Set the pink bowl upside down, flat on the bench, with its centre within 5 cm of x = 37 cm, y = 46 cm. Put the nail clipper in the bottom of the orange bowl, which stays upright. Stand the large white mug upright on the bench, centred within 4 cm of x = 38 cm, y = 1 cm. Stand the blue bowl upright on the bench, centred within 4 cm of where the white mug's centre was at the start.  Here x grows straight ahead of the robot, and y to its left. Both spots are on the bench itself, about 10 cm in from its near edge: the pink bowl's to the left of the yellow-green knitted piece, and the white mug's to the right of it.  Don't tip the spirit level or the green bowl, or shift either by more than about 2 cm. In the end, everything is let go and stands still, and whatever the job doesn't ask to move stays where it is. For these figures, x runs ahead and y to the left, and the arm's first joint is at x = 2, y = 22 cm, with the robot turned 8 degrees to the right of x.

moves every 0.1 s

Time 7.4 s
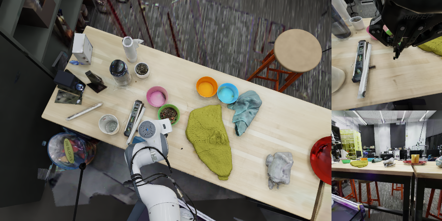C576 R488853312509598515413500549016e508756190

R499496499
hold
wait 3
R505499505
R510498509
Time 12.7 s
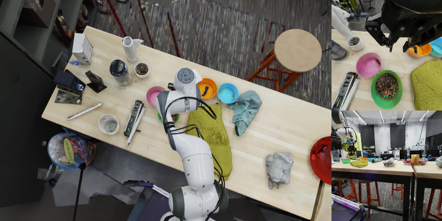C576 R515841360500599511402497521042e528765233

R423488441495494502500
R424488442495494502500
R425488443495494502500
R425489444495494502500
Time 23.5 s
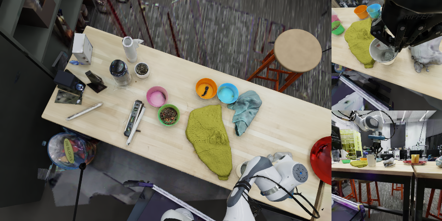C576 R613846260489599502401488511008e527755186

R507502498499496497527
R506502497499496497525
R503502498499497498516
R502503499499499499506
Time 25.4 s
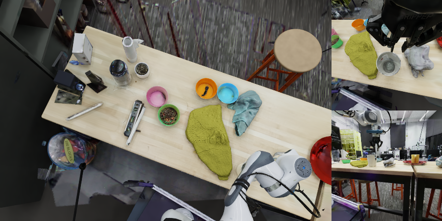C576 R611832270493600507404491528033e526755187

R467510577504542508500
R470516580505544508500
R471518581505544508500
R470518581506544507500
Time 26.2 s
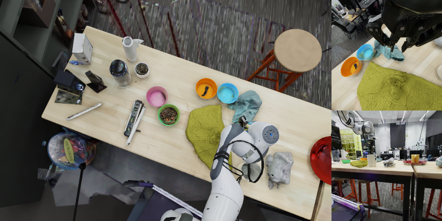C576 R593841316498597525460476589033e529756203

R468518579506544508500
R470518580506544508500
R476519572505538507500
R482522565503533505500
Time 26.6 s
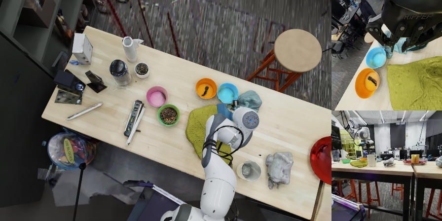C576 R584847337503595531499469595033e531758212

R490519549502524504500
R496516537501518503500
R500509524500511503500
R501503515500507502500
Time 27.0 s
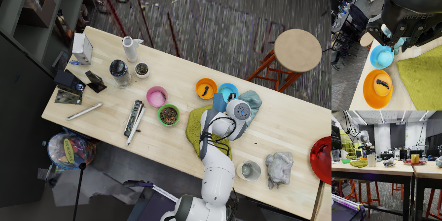C576 R582853347506594532515467593033e534760220

R500499510500504502500
R500497507500503501500
R499498506499503501500
R499499505499503501500
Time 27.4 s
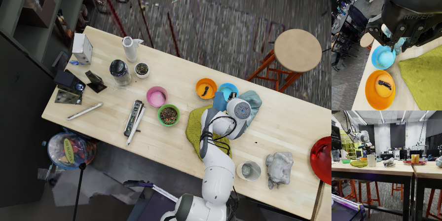C576 R582852348507594533517467593033e534760221

R498500505
R498501503
hold
R501501498
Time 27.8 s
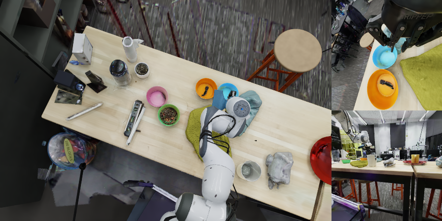C576 R581852349507594532519467593033e534761222

R501500497
R501499498
hold
hold
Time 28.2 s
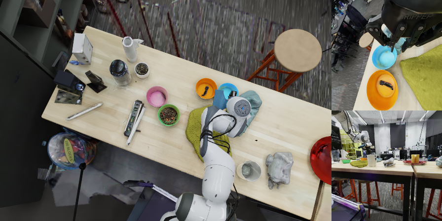C576 R582852349506595531519468593033e535761222

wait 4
R499506500
R499511502
R499522505
R500532509
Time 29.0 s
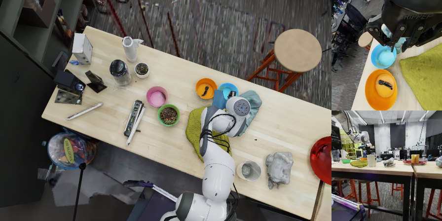C576 R581855349506595530519469593033e535761223

R501532511
R502529511
R502519509
R502509506
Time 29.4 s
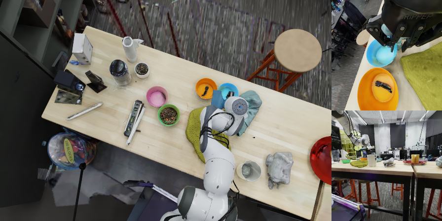C576 R581863351505595529519470594033e537764227

R501502505503500499486
R501499504503500499486
R501499504503500499470
R501499504503500499480
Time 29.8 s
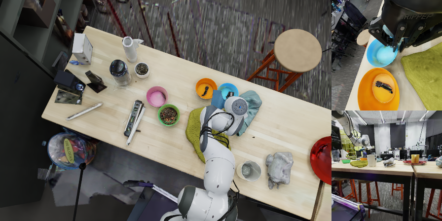C576 R582863352506595530519469593014e537764228

R500500502502500499481
R500501501501500500490
R499499498500500500495
R500495498500500500495
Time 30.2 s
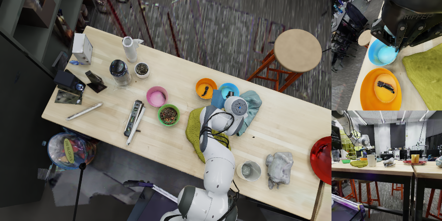C576 R582862353506595532518468593005e537764228

R501482497500500500495
R502470497
R502459497
R503452495
R502458493
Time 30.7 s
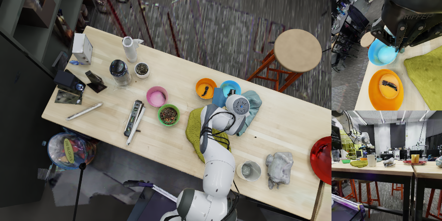C576 R582853353507594533518466592005e536762225

R502467493
R502480493
R501489494
R501494495
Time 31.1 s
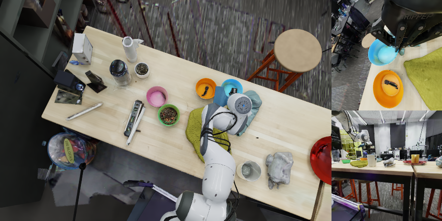C576 R582848353507594534518466592005e535761223

R501495495
R501495496
R501495496
R502495497
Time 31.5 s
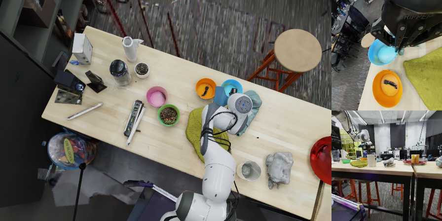C576 R582848352507594532518467593005e535761223

R502496497
R501497498
hold
hold
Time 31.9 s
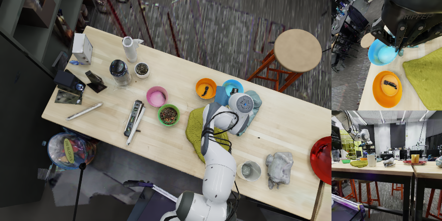C576 R583847352506595532519468593005e535761223

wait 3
R493500499500498500495
R488500498500495500495
R472498495500488500495
R458497491500481500495
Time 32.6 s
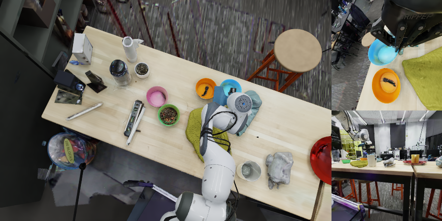C576 R579846352505595531513468594005e534761222

R437495486501472501495
R421493481501466502495
R411493477501462502495
R407493475501460501495
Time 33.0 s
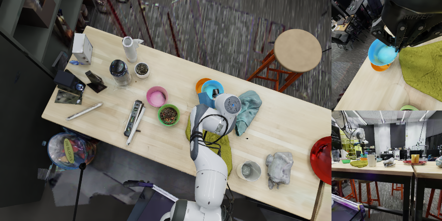C576 R557844349494595530482469593005e529759217

R407495474501459501495
R408498475502458501495
R409500476502458501495
R410502476502458501495
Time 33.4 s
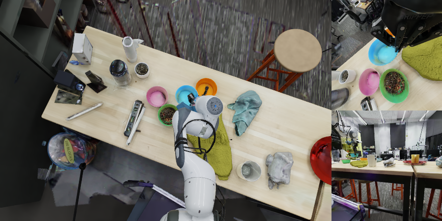C576 R529842343482595525444469577005e524757211

R411502477501458501495
R411502478501458502495
R412502480501458502495
R412501482502458503495
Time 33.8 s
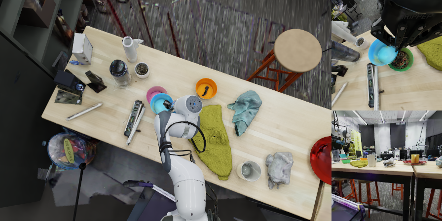C576 R501843336474596514417470547005e521756209

R411500484502458503495
R410501487501458503495
R409503489501458503495
R409506492500458504495
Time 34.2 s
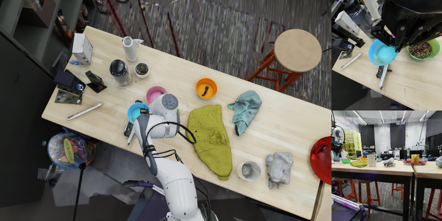C576 R474843328470595502405470508005e518757212

R410509494500458504495
R411510495500458503495
R415519497500460502495
R419527499500462502495
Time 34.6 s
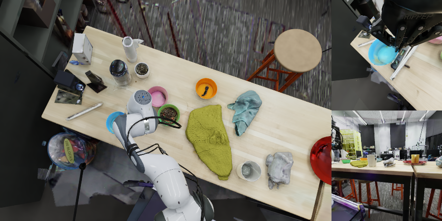C576 R451845323471595491408469474005e515759220

R441540504499472502495
R462551508499482503495
R481546511499490503495
R491537514501495503495
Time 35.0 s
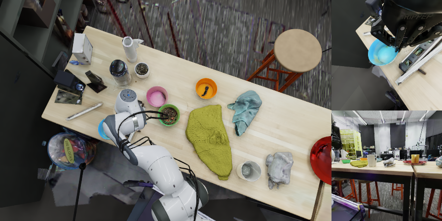C576 R437858321474595482417468454005e512765231

R493521513502497503495
R493510511503498502495
R494503510503499502495
R494502510503499502495
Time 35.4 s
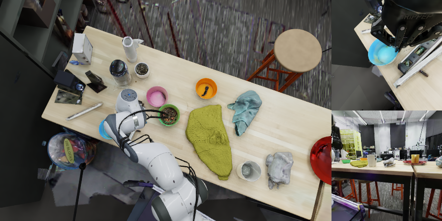C576 R437861322474595481418468453005e512766234

R494502509503499502525
R494503509503499502525
R494503507502499502523
R495504505501499501513
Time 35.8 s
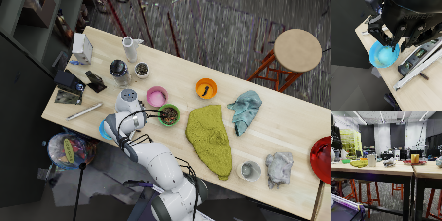C576 R436861323473595483418468452028e512767234

R497503503
R498502502
hold
hold
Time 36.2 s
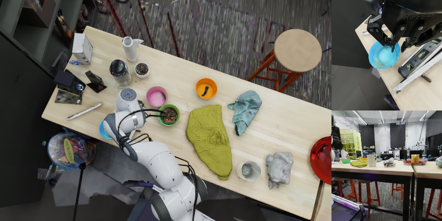C576 R435862324472594483419467452029e512767235

hold
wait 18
R504495500
R506489502
R513474506
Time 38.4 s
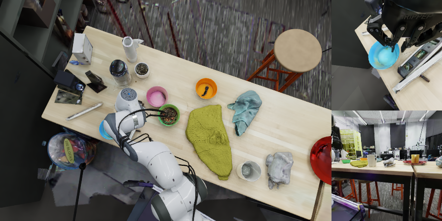C576 R436861324473595483419468452029e512767235

R518460510
R534453519501505500506
R547452525501509501506
R562468531500515501500
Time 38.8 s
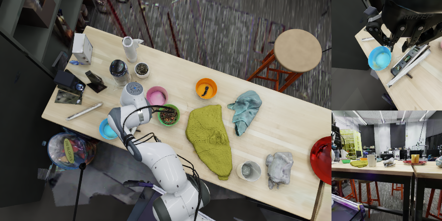C576 R446849330473595486416470455036e514765232

R570483533499520501500
R572496533498524501500
R570502533498526502500
R568504532498527502500
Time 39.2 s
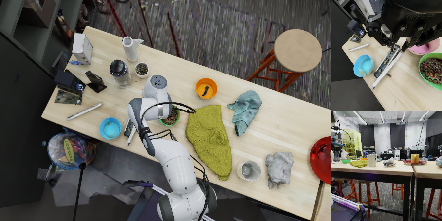C576 R471846341473596492408471475036e519764231

R567504533499528502500
R566503535500528502500
R565503537501528502500
R554509535501524502500
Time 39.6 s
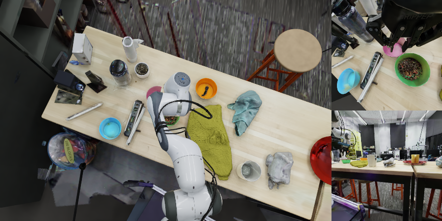C576 R494847349473596499404473499036e523764232

R543516534501521502500
R525519529501516503500
R513521525501511503500
R502515519501507503500
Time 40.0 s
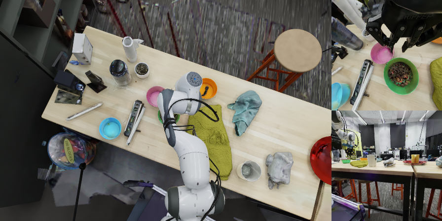C576 R505851354474596503404473512036e526765234

R497509515501505503500
R496504513501504503500
R495502512501504503500
R495502512501504503500
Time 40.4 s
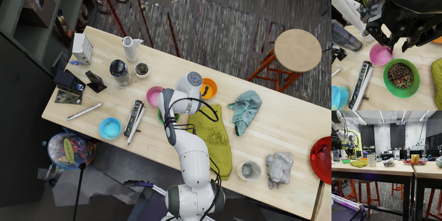C576 R505852355473596503405473513036e526766235

R495503510500503503500
R496503507
R498502504
R499501502
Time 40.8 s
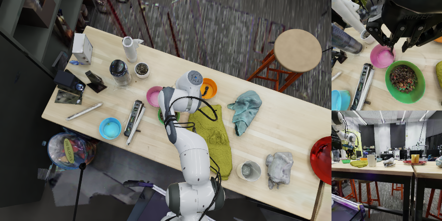C576 R504853358471596504406471516036e527767237

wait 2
R500499498
R500499498
R501499498
R501499498
R501499498
R501499498
R501499498
R500499498
R500499498
R500499498
R500499498
R500499498
R500500498
R500500498
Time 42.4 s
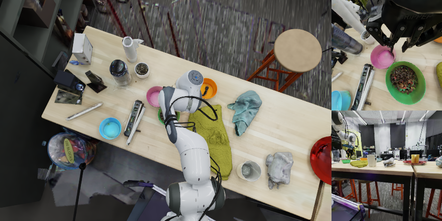C576 R504852358471596505406470516036e527767237

R500501498
R500501498
R499505498
R497509498
R494518499
R491525500
R488531503
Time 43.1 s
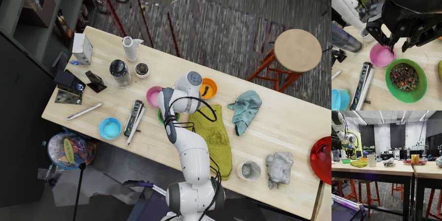C576 R503855357471596503406471516036e527767237

R487535506
R488532508
R491527508
R494518508
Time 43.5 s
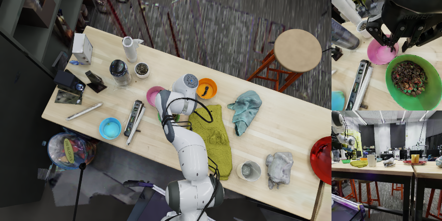C576 R500863357471596502406471516036e526769239

R497511508
R498506508502501499486
R498505507502501499486
R498505507502501499468
